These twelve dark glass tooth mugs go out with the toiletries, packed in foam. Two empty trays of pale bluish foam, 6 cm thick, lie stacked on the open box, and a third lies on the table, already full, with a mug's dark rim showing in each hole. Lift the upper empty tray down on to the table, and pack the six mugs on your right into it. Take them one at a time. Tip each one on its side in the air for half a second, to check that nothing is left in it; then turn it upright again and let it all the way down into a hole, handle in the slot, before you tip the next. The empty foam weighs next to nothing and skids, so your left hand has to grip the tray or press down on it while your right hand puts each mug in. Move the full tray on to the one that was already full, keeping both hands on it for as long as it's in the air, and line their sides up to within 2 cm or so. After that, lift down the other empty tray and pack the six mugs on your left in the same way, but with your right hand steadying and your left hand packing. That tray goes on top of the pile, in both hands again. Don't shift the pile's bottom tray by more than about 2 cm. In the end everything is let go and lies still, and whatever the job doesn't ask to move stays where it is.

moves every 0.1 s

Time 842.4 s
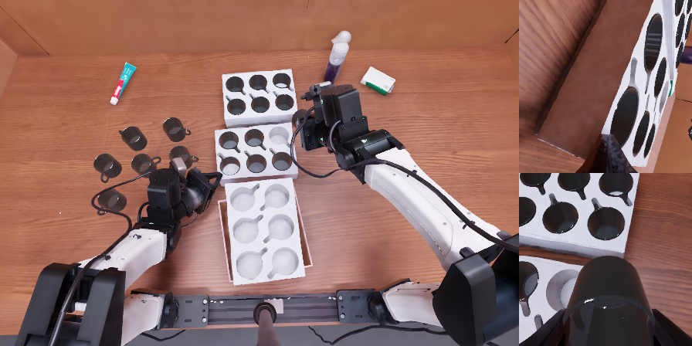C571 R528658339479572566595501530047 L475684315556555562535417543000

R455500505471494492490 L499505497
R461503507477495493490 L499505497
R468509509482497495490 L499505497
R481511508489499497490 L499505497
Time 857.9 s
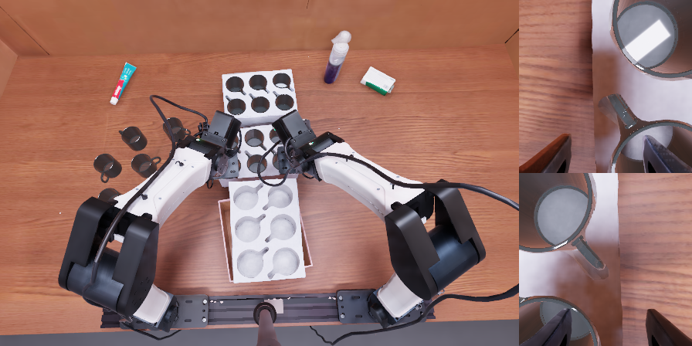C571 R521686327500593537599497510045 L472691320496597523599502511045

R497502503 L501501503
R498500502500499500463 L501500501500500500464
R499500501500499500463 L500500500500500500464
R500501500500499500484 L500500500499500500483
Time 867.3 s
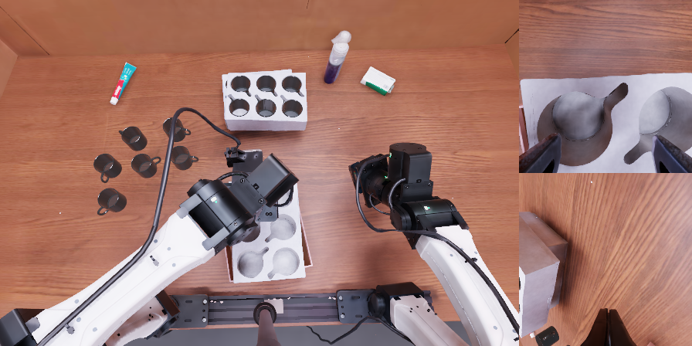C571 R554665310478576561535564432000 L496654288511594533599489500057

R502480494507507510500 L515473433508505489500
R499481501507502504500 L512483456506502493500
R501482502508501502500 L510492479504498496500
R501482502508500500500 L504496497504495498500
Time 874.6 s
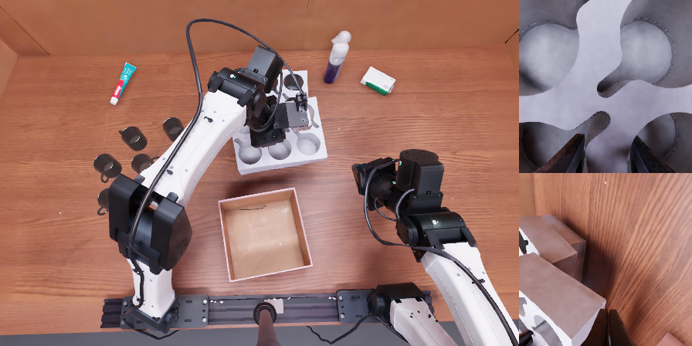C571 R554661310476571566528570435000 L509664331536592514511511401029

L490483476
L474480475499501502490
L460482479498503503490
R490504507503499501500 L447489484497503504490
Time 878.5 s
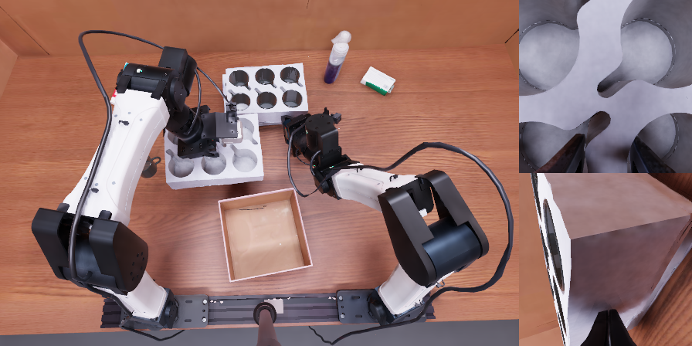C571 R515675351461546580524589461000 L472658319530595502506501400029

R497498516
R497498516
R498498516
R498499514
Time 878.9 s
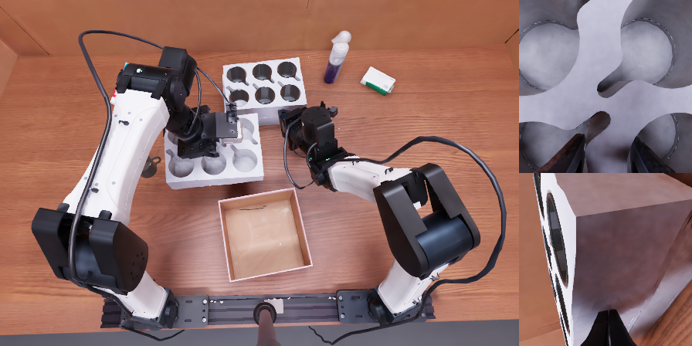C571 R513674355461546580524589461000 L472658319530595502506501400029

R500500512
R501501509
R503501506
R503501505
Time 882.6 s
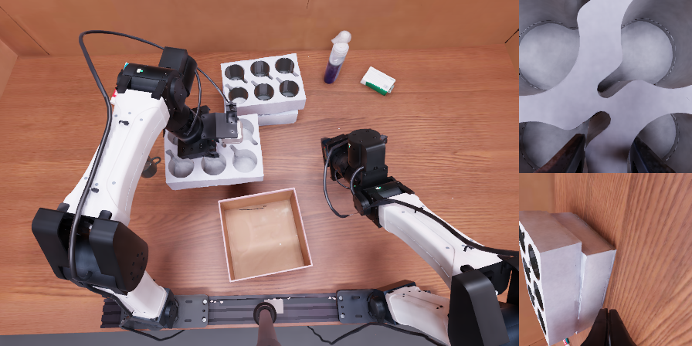C571 R541669329477563574527577443000 L473658319530596501506499400029

R525472447495495500500 L540500513498501498490
R525475448494495501500 L555499519498501496490
R519479456496495502500 L562498521497499495490
R511481466498494503500 L564497520496498495490
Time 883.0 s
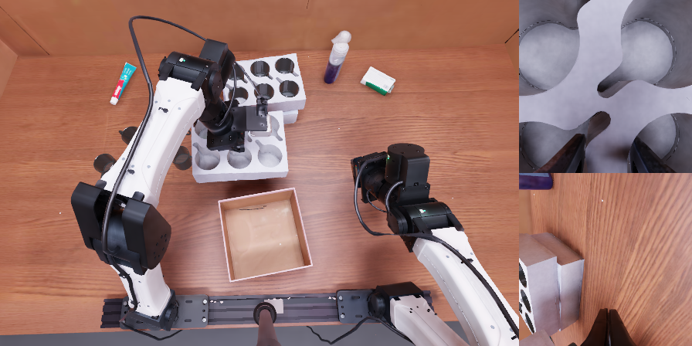C571 R556664313484573566526568431000 L489660323530595497503496400029

R497485480501492504500 L562504519496496494490
R487486491504491505500 L559511519497496494490
R482486496505491505500 L541527512496496495490
R483486496505492506500 L527539510498497495490
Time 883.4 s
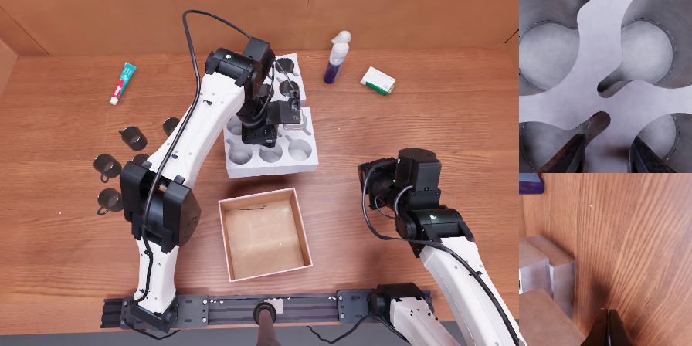C571 R558664310485575565527566430000 L504664328532595495504493400029

R483486496505492506500 L513546504498497497490
R483487496504492506500 L506551498496499499490
R485490497503493505500 L505549496496500499490
R488495497502495503500 L505547496497500498490
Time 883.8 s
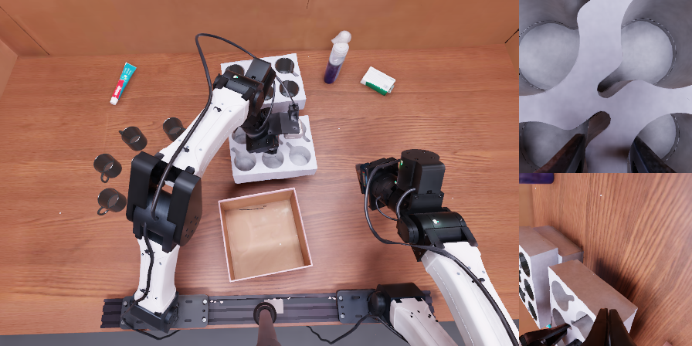C571 R556662310480572567527569433000 L506679330534594497506494400029

R492497498501496502500 L504539495497500498490
R495499499 L504529494496500499490
R498501500 L505519497497501498490
L506515499
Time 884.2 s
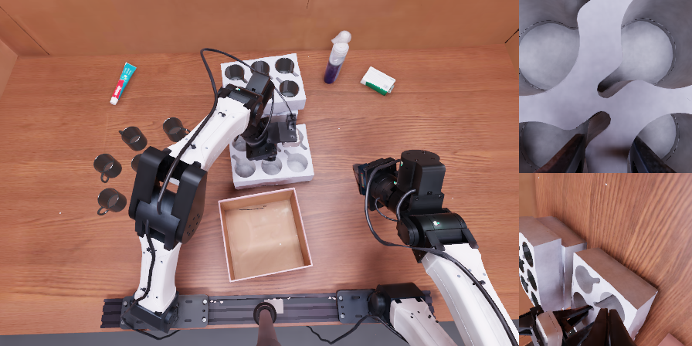C571 R554661310476571567528571435000 L505689329533594495507493400029

L506512499
L505509498
L505508498
L505508498
L505508498
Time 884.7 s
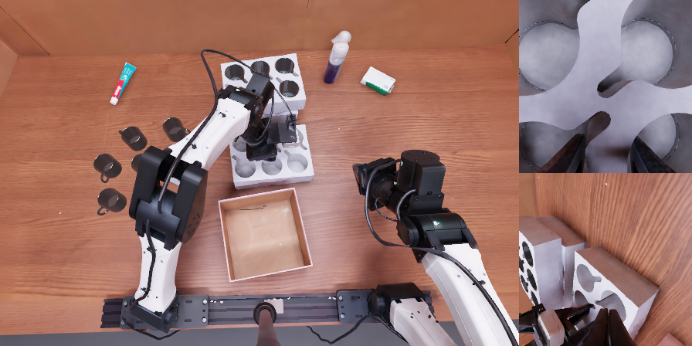C571 R554661310476571567528571435000 L505690329534594496507493400029

L505508498
L505508497
L503507497
L502506497
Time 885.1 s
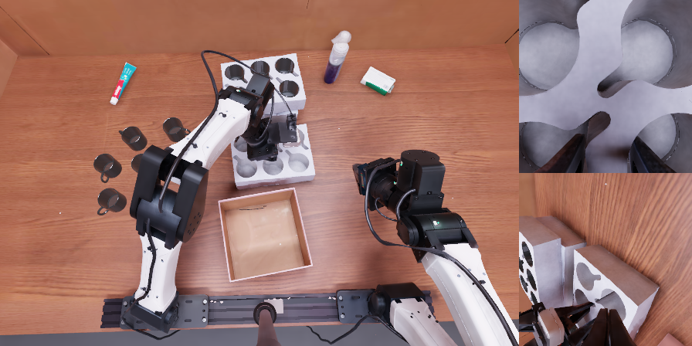C571 R554661310476571567528571435000 L506690329535593495507493400029

L502506497
L502506497
L502505497
L502505497
L501505497
L501505497
L501505497
L502505497
L502505497
L501505497
R490505502501495501500 L501505497499500500526
R480510505503490501500 L502505497499500500526
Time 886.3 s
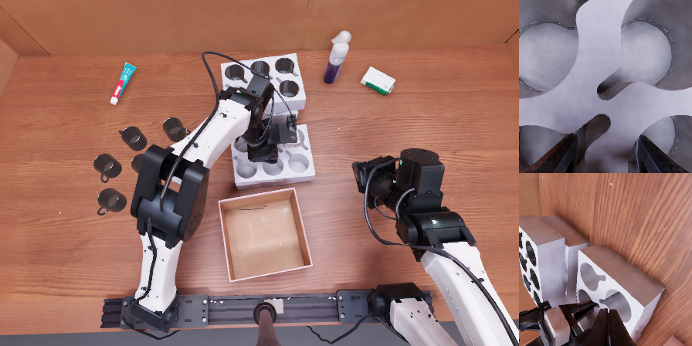C571 R553660312475569568529573438000 L507692328536593494506491401045

R464522506504483501500 L497494499501499500516
R454533504503477502500 L491480502504498500500
R452538502501476502500 L480468505505493500500
R455539499499477502500 L471456507507489500500
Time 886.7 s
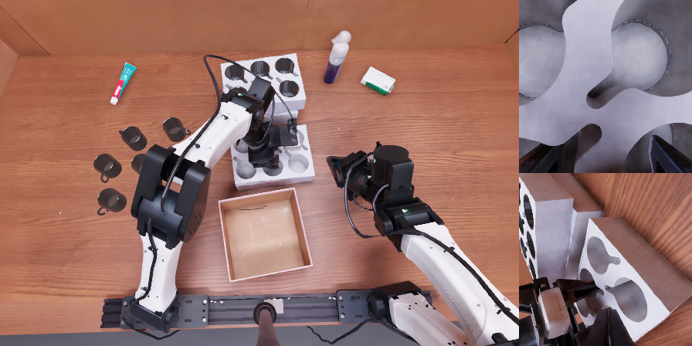C571 R539667317459562567540578452000 L506692327536593493506490401054

R470535495496484501500 L455455512505476502500
R484531492493490500500 L440457518503465505500
R494520492494495500500 L432464519500457507500
R496511493497497500500 L430470519498454508500
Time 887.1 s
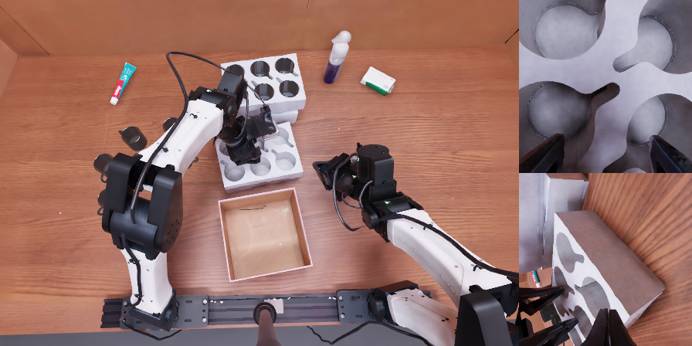C571 R534675317453565560544576452000 L491686329534594500536486408054

R497505494 L429474517497453509500
R498505494 L428476516497452509500
R499505494 L426477515497451510520
R499505494 L423478514497451511520
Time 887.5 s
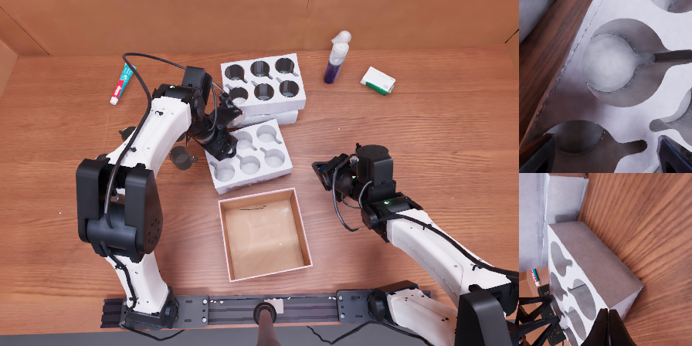C571 R534676317453565559545576453000 L473684332528596504573481435068

R499504495 L427475514498451510510
R499502497 L423476515498450511500
R499501498 L422476516499450512500
L420476518500449512500
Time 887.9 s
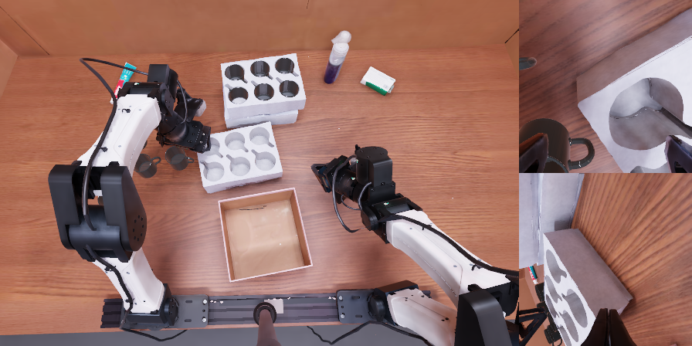C571 R533676316452565558545575452000 L454683333518598504596483478074

L425474520501450511500
L427474520501451510500
L427478518500451510500
L425480516500451510500
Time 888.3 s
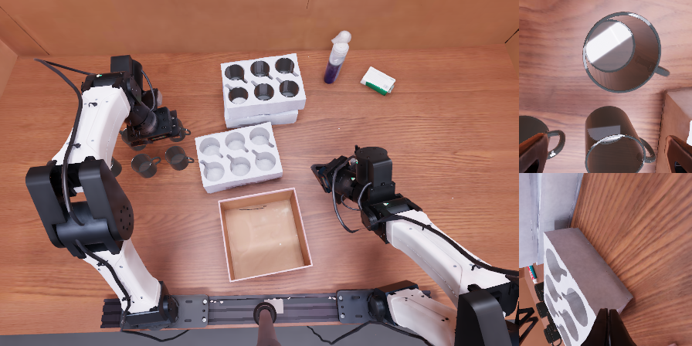C571 R533677316452566558545575452000 L435681338510599504596489525074

L424479516500451510500
L424477515500451511500
L439485513500462510500
L455493510500473509500
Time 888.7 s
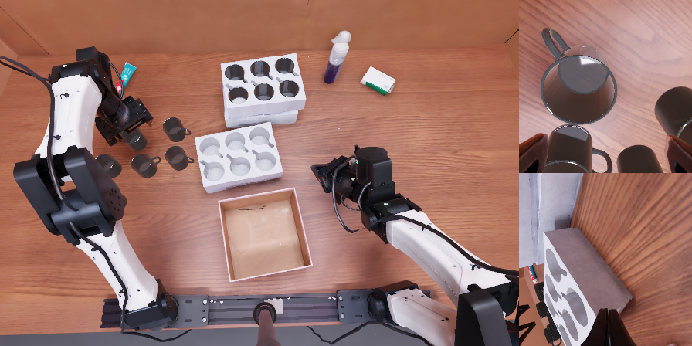C571 R533677316452566558545575452000 L418682342505600501578496563074

L472492505501484508500
L480487504503491507500
L482480505504494507500
L483479504504496507500
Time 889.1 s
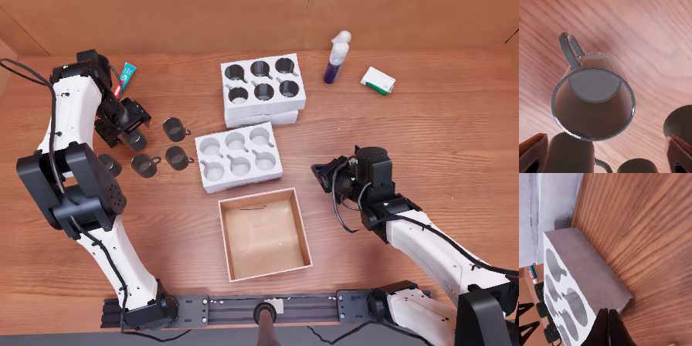C571 R533677316452566558545575452000 L416684342504600498573498568074

L482479505505496507500
L482480505505496508500
L485482503504497506500
L489483502503498505500
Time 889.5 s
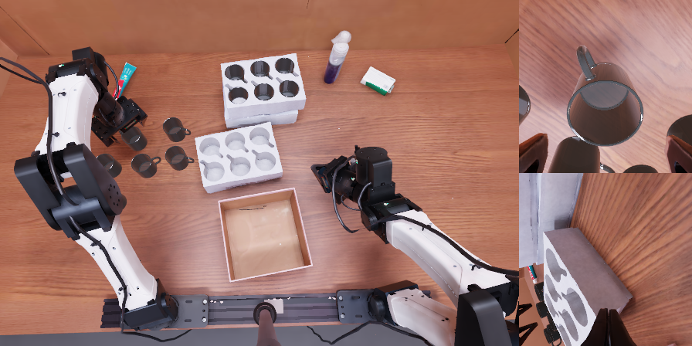C571 R533677316452566558545575452000 L413683342501600499571500570074

L494485502503499503500
L498488502503500502500
L500491501
L500492500
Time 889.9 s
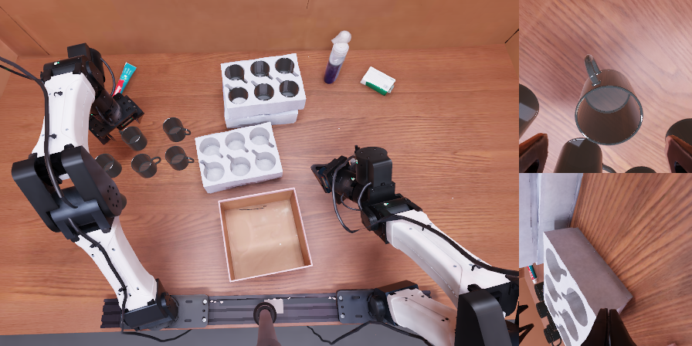C571 R533677316452566558545575452000 L411680343498600502570500571074

L501496499
hold
L501503499
L501502499
L501503499
L501503499
L501503499
L501502499
L501503499
L501502499
L501502499
R492498501500493500500 L501502499
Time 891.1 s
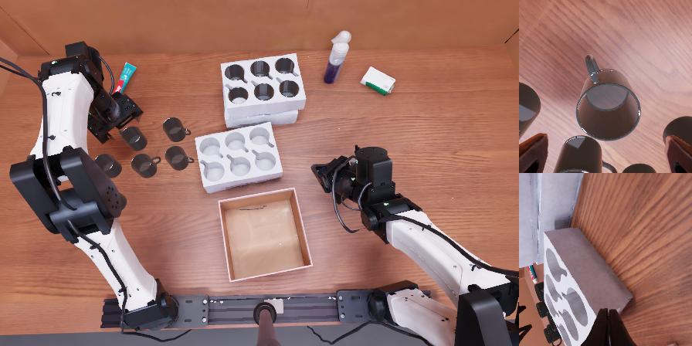C571 R533677316452566558545575452000 L411679343497600503570500571074

R484497502501486501500 L501502499
R469493505503474502500 L501502499
R457488509506464504500 L501502499
R450484510509458506500 L501502499
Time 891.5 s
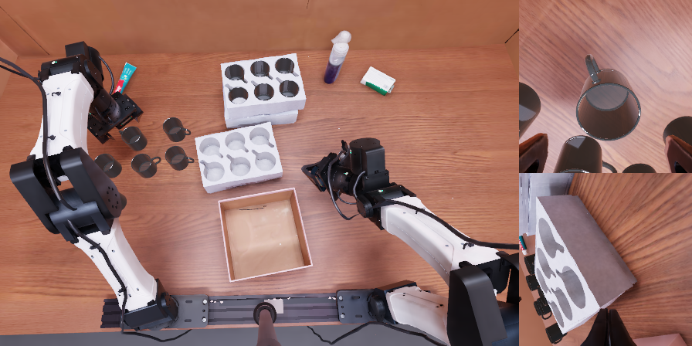C571 R527678316442567547552575459000 L411679343497600503570500571074

R447482508510455508500 L501502499
R457491506508464508500 L501502499
R469499505505473507500
R482502503503484505500
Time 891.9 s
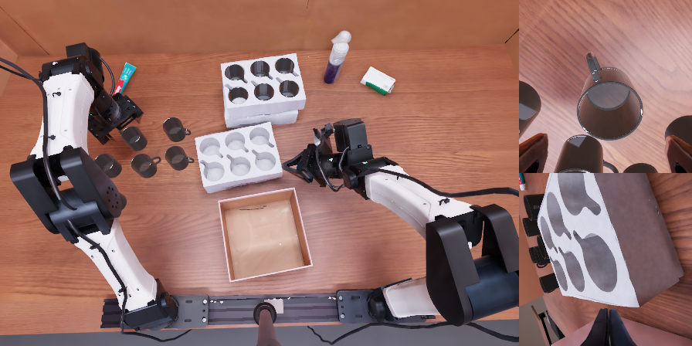C571 R515677318425562524559579481000 L412679343498600502570500571074

R489499504503491504500
R493494506504494503500
R494494507503496503500
R494495508503497502500
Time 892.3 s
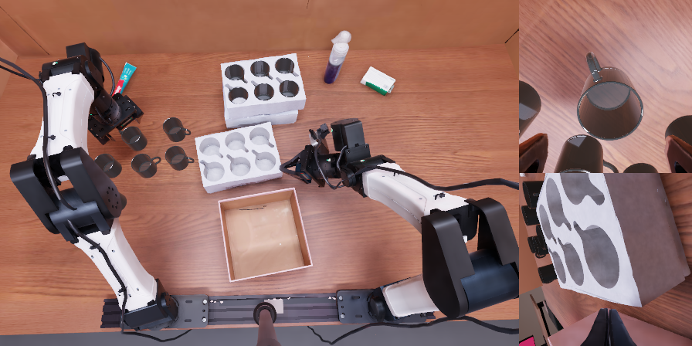C571 R513677317422560520558580486000 L412679343498600502570501571074

R495495508502498502500
R496497506
R498499504
R499500502
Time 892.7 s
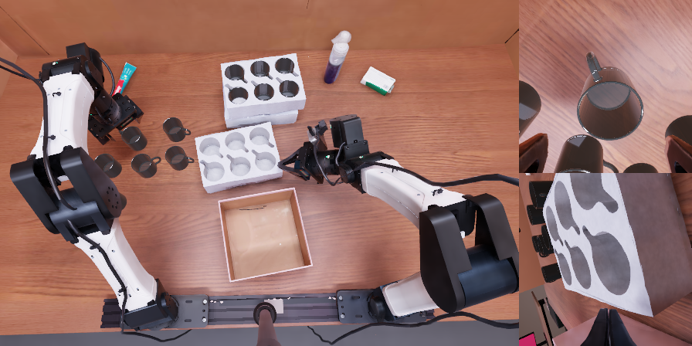C571 R512677319421559519557581488000 L412679343498600502570501571074

hold
hold
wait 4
R501506500 L500504502500487498500
R501512499 L500507504500474497500
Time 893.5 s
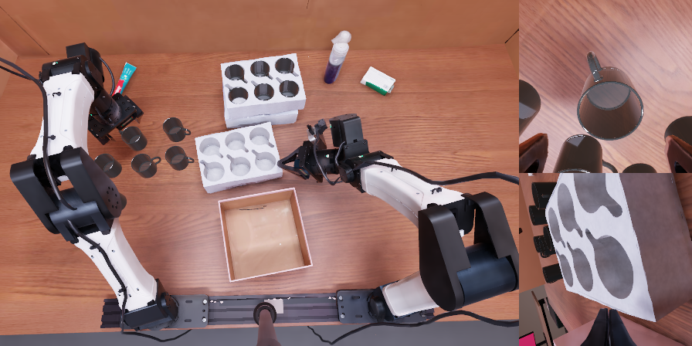C571 R512676320421558520557582490000 L412679343498600502567500574074

R501516497 L500513504499467496500
R502518494 L500519505497466495500
R503519492496500499500 L500525505495475496500
R504520490496500499500 L499528504494484497500
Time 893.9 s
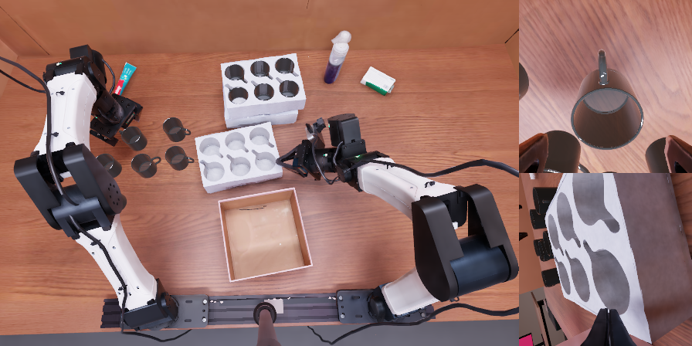C571 R511678322421557522556582491000 L412682344501600501547499588074

R504521489496500499500 L498527504495491498500
R504522488495500499500 L498525504495494498500
R504522488495500498500 L498518504497496499500
R504522488495500498500 L498512504498497499500
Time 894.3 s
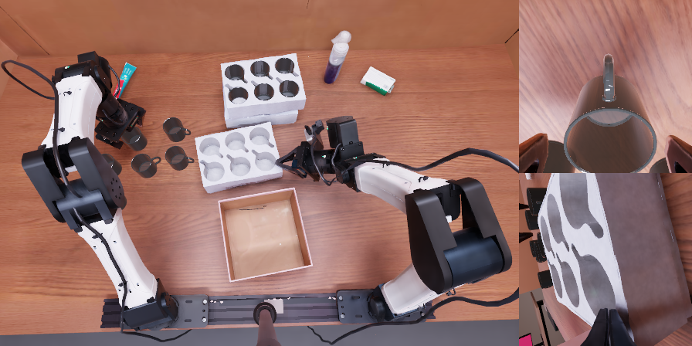C571 R511682322420557522556582492000 L412689344503600496542503591074

R504518488496500498500 L498507503499497500500
R504516488496500498500 L498507503499497500500
R504513488496500499500 L498507503499497500500
R504513487495500499500 L498507502
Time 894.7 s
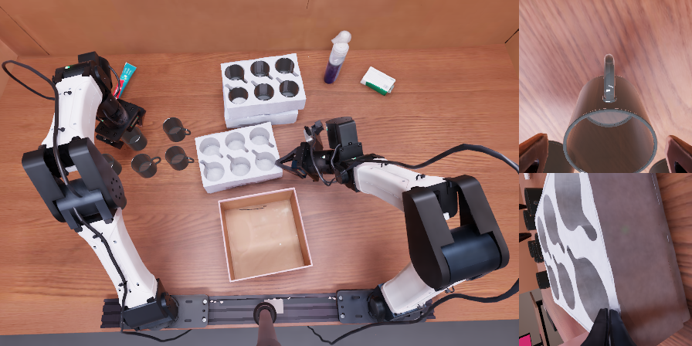C571 R511683322420556522556582492000 L412689344503600495541503591074

R504513487495500498500 L498506502
R504513487495500498500 L499505501
R504513487495500498500 L499502501500499500464
R504512488495500498500 L499500501500500500464
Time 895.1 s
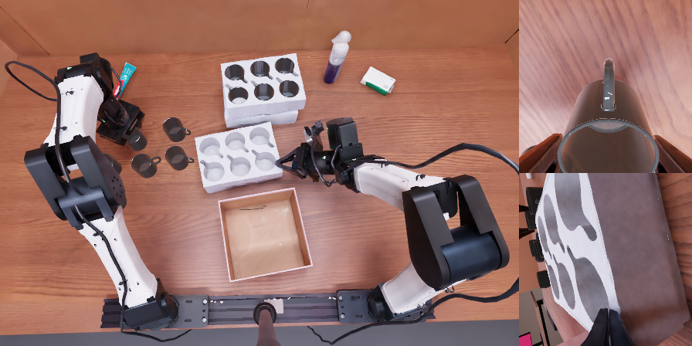C571 R511683322420556522556583493000 L412691344503600495539504592053

R504512489495501498500 L499500501500500500482
R504512490495501498500 L499500501500500500487
R504512490495501497500 L499500500500500500487
R504512490495501497500 L500500500500500500487
